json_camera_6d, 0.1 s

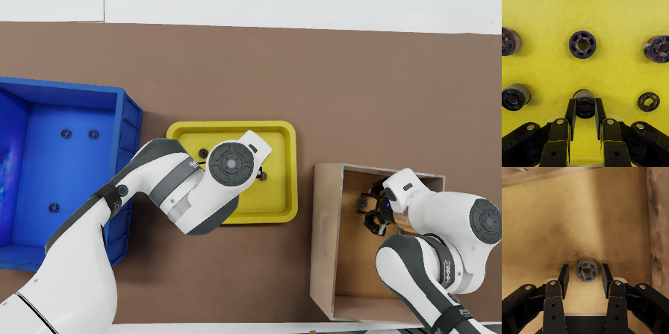R 298 97 845, -23 3 97, 27 -96 9, 43. L -43 23 827, -4 8 100, 100 -6 5, 23. Camera 862, 4 -8 -100
{"right": {"position": [0.298, 0.097, 0.845], "rotation": [-0.937, -0.281, -0.207, 0.266, -0.959, 0.095], "gripper": 0.043}, "left": {"position": [-0.043, 0.023, 0.827], "rotation": [-0.059, -0.995, 0.080, 0.997, -0.055, 0.046], "gripper": 0.023}}

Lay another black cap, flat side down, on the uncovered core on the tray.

{"right": {"position": [0.298, 0.097, 0.845], "rotation": [-0.937, -0.280, -0.208, 0.266, -0.959, 0.095], "gripper": 0.003}, "left": {"position": [-0.045, 0.024, 0.825], "rotation": [-0.059, -0.995, 0.080, 0.997, -0.055, 0.046], "gripper": 0.040}}
